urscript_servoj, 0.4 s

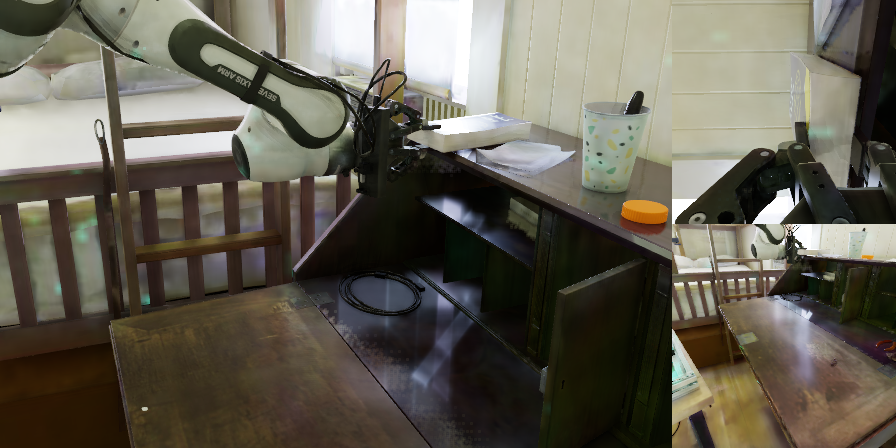R joints 40 44 -38 -85 -146 151 86, 879 113 274, 99 -13 -2, -2 -1 -100, 33. Camera 93 -718 543, 54 76 -35, 82 -58 0
servoj([0.6898, 0.7648, -0.6601, -1.4806, -2.5411, 2.6373, 1.5067])
rq_move(161)

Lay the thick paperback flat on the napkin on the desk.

servoj([0.6847, 0.7907, -0.6606, -1.4547, -2.5392, 2.6378, 1.5179])
rq_move(255)
